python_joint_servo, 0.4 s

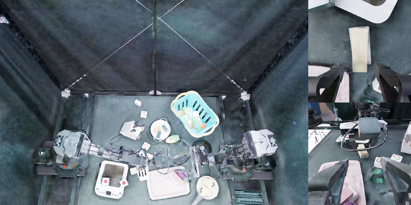R joints 7 2 75 1 -73 0, -38 -116 140, -10 99 -9, 99 10 0, 52. L joints -6 19 13 0 56 -21, -50 67 45, 0 -1 -100, 97 24 -1, 48. Camera -228 -11 1269, 43 1 -90, 2 -100 0
right.servo_j([0.117, 0.036, 1.312, 0.025, -1.277, -0.005])
right.gripper.move(0.052)
left.servo_j([-0.113, 0.340, 0.235, -0.008, 0.978, -0.372])
left.gripper.move(0.048)

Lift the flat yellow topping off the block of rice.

left.servo_j([-0.118, 0.349, 0.245, -0.012, 0.977, -0.370])
left.gripper.move(0.047)
